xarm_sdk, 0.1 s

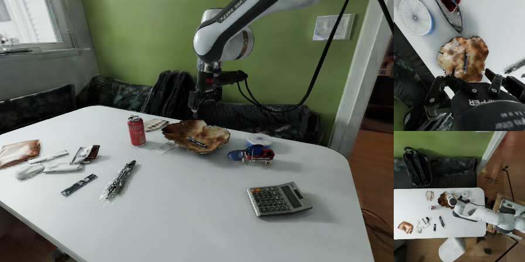R 774 91 154, 14 2 -99, -4 100 1, 88. Camera 244 567 427, 70 -57 -43, -65 -76 -3
arm.set_servo_cartesian([773.8, 91.3, 154.0, 179.2, 7.9, -177.6])
arm.set_gripper_position(849)

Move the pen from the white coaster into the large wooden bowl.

arm.set_servo_cartesian([775.7, 92.0, 153.2, 179.1, 7.9, -177.8])
arm.set_gripper_position(848)
